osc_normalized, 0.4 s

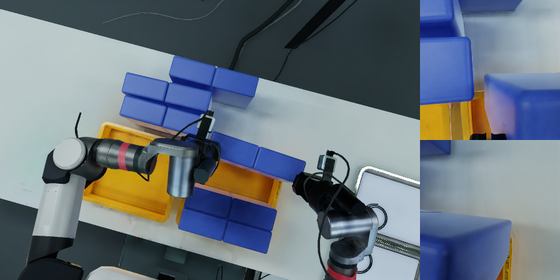R 380 -349 275, 34 26 -90, 3 -96 -26, 0. L 399 -31 286, 33 -11 -94, -7 -99 9, 0. Camera 338 -70 1269, 8 3 -100, 26 -97 -1

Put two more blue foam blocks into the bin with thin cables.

[-0.388, 0.113, -0.004, -0.001, 0.004, 0.044, 1.00, -0.448, 0.129, -0.005, 0.010, -0.006, 0.040, 1.00]
